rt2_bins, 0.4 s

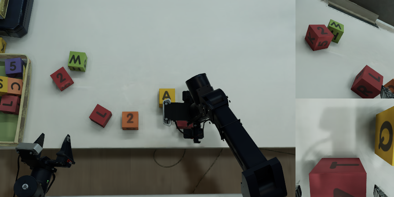R 304 -119 51, -1 28 -96, 100 1 -1, 70. L 232 266 108, 95 -22 -23, -10 -89 44, 88. Camera 49 -4 1361, 24 0 -97, 1 -100 0

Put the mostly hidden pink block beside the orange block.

0 146 105 158 107 117 182 50 128 128 128 128 128 128 0
